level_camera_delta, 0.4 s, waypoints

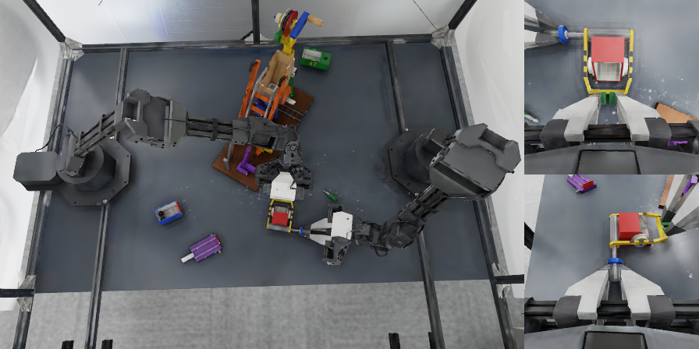R 109 948 137, -87 47 14, 17 1 99, 9. L 45 942 239, -5 89 -45, -99 1 13, 18. Camera 968, -1 95 30, 100 1 0

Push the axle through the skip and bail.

R499501496500498499491 L499500499500501500482
